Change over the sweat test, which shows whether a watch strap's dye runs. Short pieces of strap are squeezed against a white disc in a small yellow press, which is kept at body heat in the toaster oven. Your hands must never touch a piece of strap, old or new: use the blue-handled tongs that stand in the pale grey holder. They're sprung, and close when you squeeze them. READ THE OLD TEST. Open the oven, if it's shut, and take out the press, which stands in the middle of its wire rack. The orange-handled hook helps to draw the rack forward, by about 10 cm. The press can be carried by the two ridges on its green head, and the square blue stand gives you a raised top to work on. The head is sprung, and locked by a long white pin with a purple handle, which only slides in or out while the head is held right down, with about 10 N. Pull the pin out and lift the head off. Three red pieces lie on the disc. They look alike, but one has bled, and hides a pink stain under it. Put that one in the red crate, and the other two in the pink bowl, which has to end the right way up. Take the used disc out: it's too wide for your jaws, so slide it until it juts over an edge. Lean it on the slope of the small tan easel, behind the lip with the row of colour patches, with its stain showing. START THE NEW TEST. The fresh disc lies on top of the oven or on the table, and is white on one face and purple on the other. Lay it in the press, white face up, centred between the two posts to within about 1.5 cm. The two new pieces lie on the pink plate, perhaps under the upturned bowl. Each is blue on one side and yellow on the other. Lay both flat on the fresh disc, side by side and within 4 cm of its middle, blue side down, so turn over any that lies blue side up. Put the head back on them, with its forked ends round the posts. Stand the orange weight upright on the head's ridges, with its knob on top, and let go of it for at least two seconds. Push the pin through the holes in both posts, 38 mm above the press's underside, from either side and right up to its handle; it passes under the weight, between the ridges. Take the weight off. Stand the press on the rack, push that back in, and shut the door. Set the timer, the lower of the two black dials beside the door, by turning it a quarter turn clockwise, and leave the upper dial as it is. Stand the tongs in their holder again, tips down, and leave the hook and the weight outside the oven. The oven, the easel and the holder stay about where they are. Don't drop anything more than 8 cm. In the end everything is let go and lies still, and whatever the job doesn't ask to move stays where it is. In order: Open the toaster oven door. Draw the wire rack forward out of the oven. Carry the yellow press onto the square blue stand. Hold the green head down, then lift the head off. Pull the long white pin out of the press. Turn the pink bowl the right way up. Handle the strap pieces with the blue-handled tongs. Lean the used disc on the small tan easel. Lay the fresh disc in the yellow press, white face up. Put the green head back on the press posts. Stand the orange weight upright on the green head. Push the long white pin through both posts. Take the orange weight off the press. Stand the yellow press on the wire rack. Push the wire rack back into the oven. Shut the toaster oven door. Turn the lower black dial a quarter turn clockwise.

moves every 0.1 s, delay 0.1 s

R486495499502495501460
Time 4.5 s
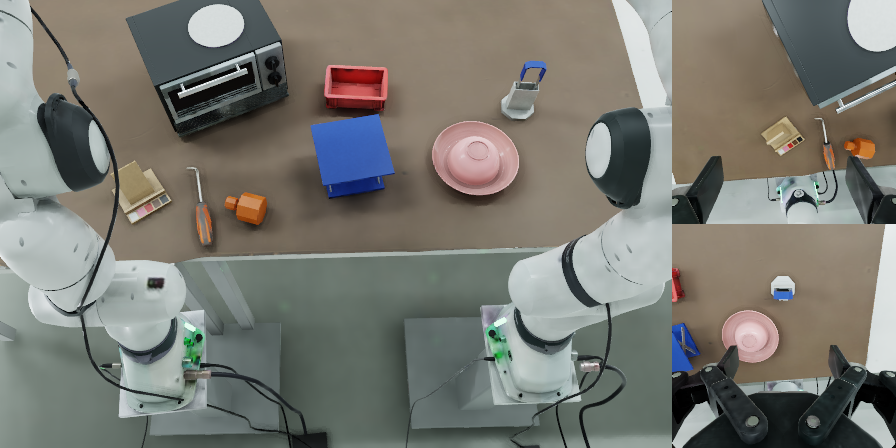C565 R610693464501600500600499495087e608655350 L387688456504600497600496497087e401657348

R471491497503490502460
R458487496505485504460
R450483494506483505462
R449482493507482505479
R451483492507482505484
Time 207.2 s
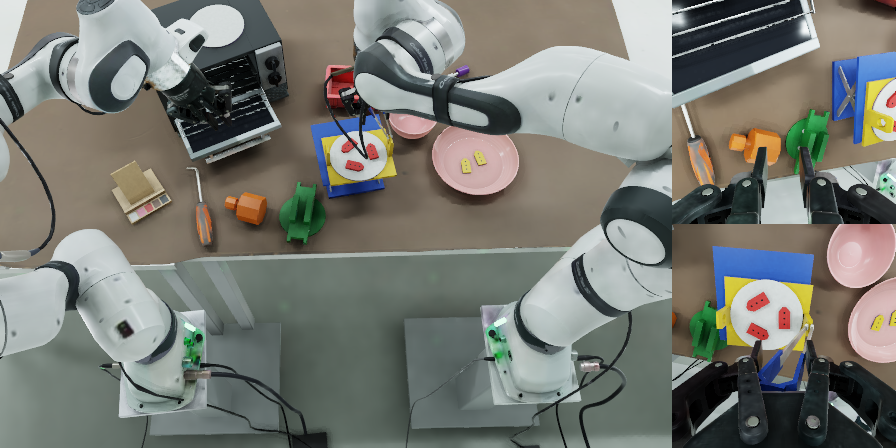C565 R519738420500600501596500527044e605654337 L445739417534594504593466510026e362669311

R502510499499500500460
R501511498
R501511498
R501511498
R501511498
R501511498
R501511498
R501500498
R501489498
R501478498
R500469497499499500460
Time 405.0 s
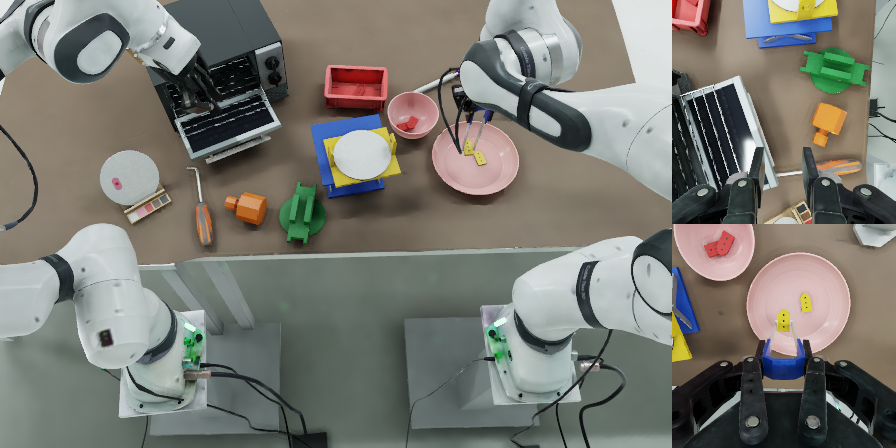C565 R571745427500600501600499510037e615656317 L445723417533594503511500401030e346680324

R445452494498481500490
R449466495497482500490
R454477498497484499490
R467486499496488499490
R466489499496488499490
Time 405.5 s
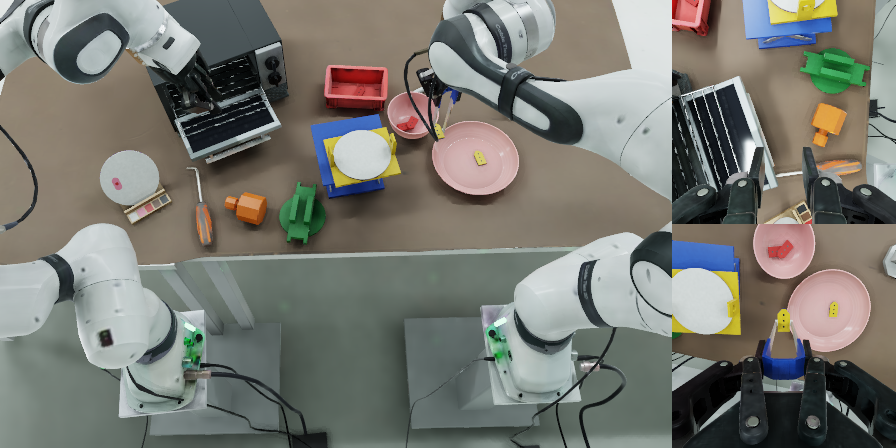C565 R552729425499600503596500529037e613656319 L445723417534594503510500401030e345680324

R463490498497487499490
R458488497497486499490
R465490497497488499490
R464492497497488499490
R462494497498488499490
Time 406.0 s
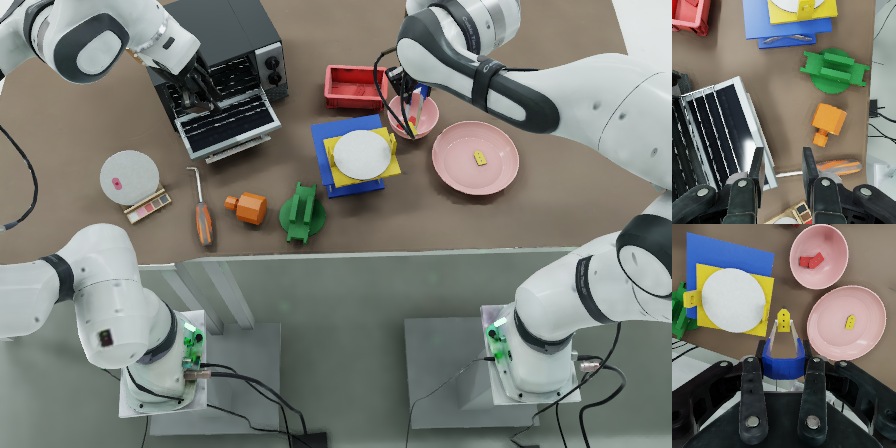C565 R537726425499600502591500542037e609654326 L445723417534594503510500401030e345680324

R457494497498486498490
R465495497498489498490
R465503498498489498490
R468510499498489498490
R475511499498490498490
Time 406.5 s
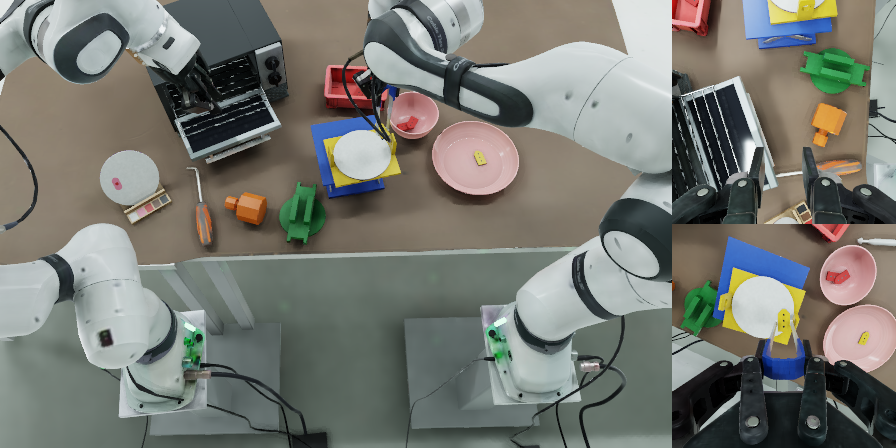C565 R523726423499600501585500553037e604654333 L445723417534594503510500401030e345680324

R483516501499493499490
R492518503500495499490
R498517503500496499490
R501517501501497499490
R503517499501497499490
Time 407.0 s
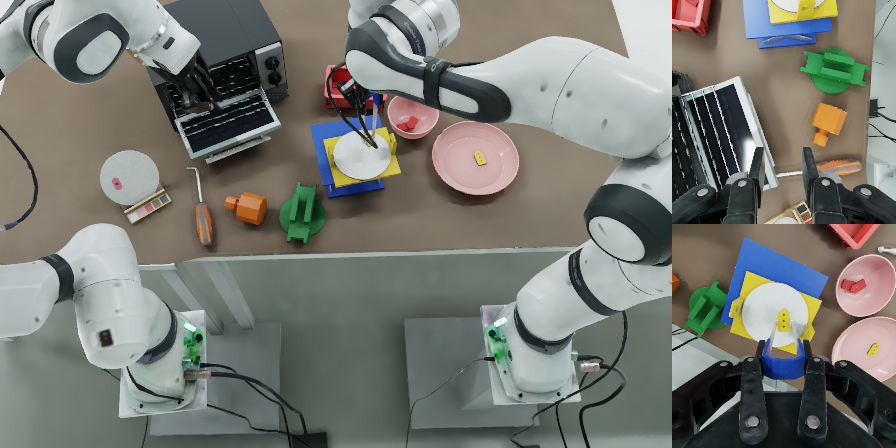C565 R517733423500600499582501557037e601654338 L445723417534594504510500401030e345680324

R504515498501497499490
R505513497501497499490
R504510497501497499490
R504510498501497499490
R503510498501497499490
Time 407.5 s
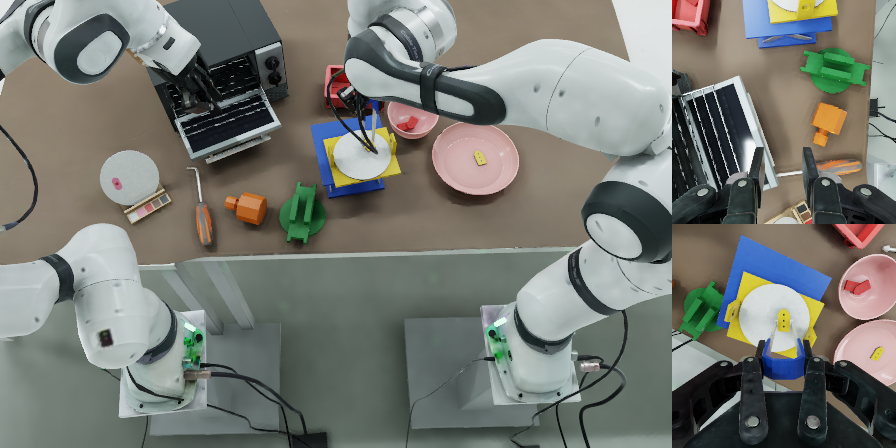C565 R517737423500600499582501557037e600654339 L445723417533594504510500401030e345680324

R503511498501497499490
R503509498
R503506498502497499490
R503503498502497499490
R503502498502497499490
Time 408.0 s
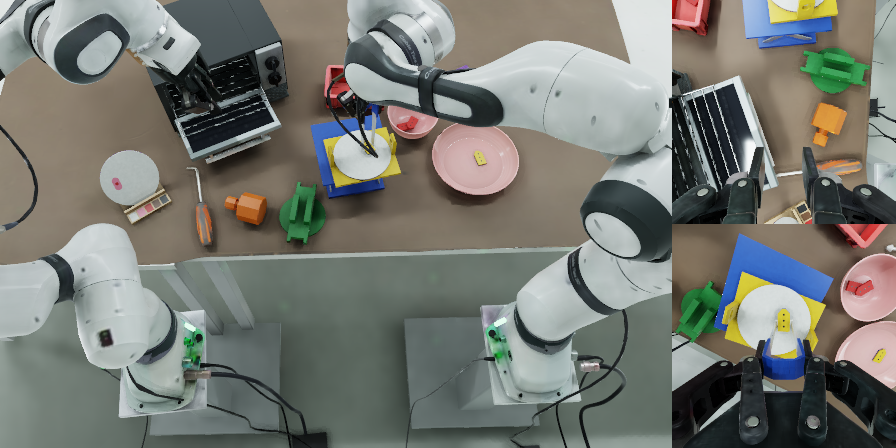C565 R517740423500600499582501557037e600654339 L445723417533594504510500401030e345680324

R504501498501498499514
R504501498501498499507
R505501498501498499507
R505500499
R506500500
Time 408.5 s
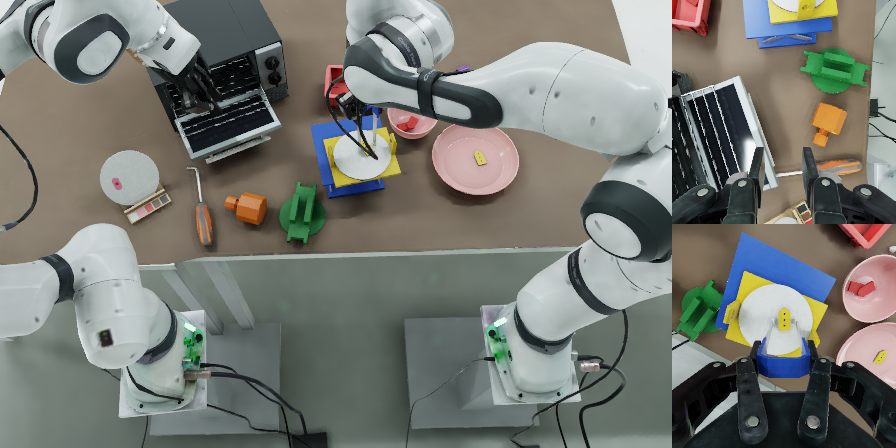C565 R516740423500600499581501558045e600654339 L445723417533594504510500401030e345680324

R506500500
R506500500
R506500500
R504500500
R502500501
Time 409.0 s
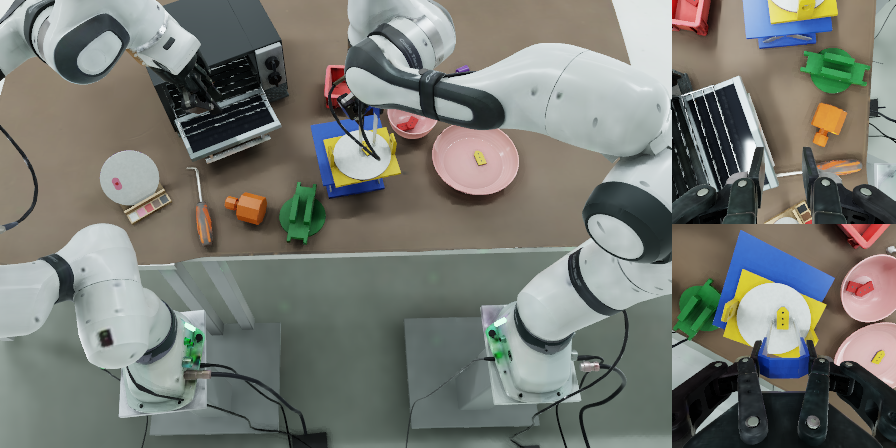C565 R517740423500600499581500559044e600654339 L445723417533594504510500401030e345680324

hold
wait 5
R499486500
R499473500
R501460500
R504451500
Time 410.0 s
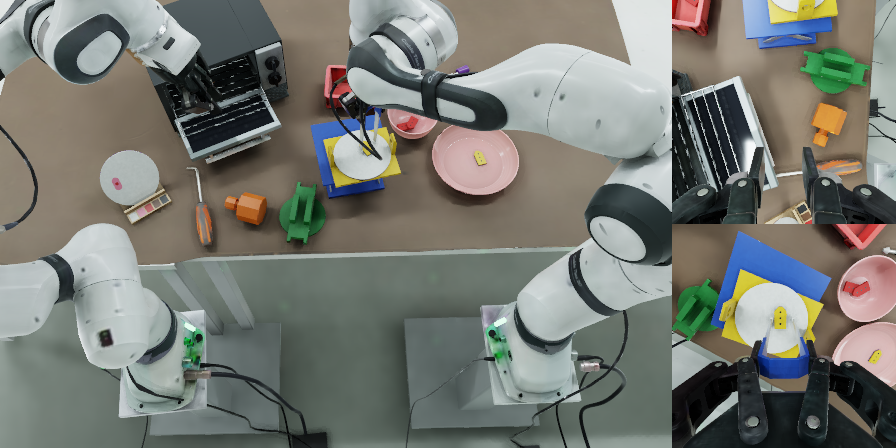C565 R518738423500600500581500559044e601654338 L445723417534594504510500401030e345680324

R521446500499503500500
R537444501499505500500
R547456502499506500500
R551468501499506500500
R550479499499505499500
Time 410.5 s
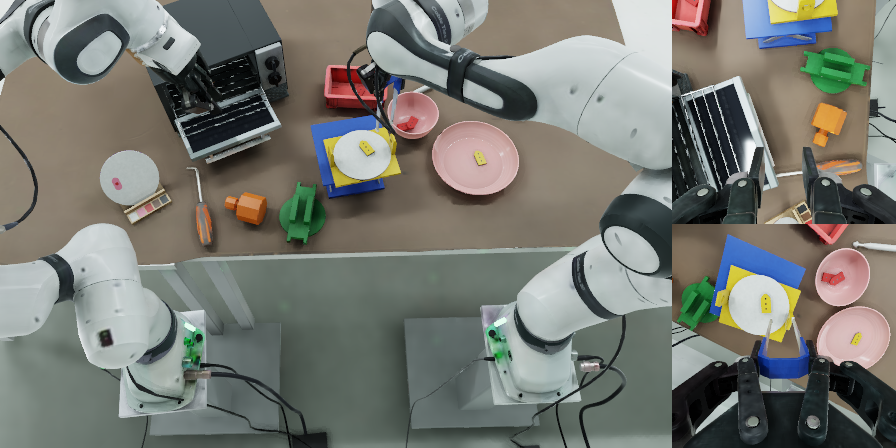C565 R528722425499600501584500554044e606654333 L445723417534594504510500401030e345680324

R535489497498503499500
R536497496498503499500
R539501496498503499500
R546503496498504499500
R537502495499503499500
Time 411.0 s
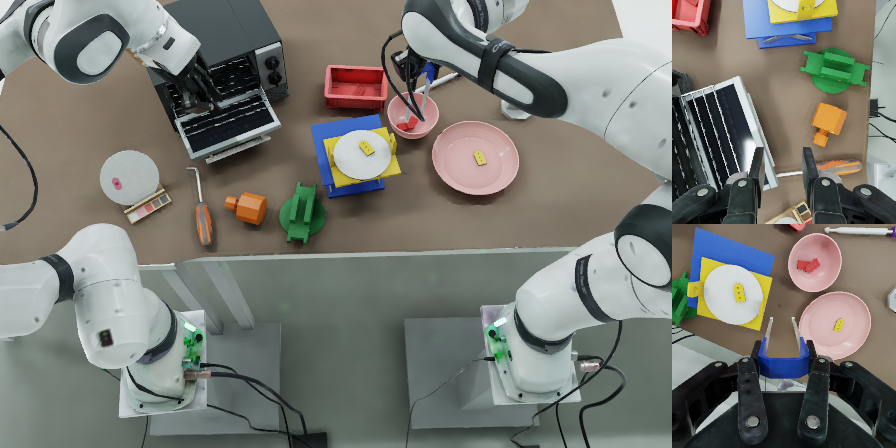C565 R544719428500600501587500548044e610654327 L445723417534594504510500401030e345680324

R538504494499503500500
R539507493500503500500
R544511495500504500500
R534509496500503500500
R533513497501503500500
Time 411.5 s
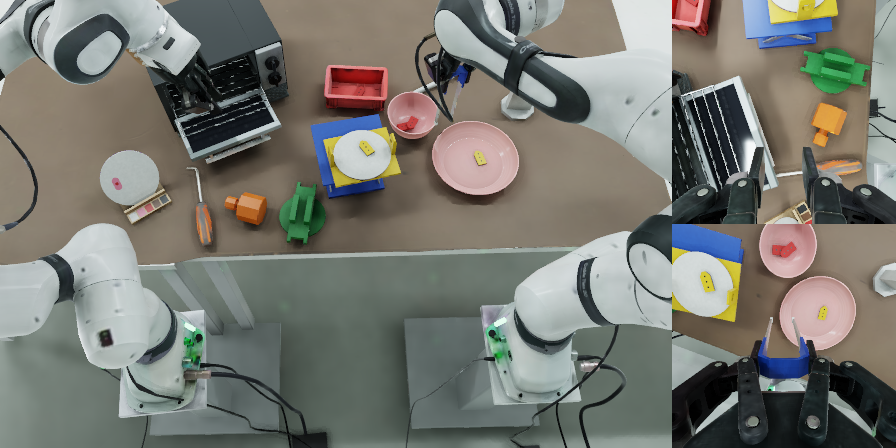C565 R559722428500600499590500543044e614655322 L445723417534594504510500401030e345680324

R533517498501504500500
R537522500501504500500
R529517499501503501500
R527520499501503501500
R526524498501504501500
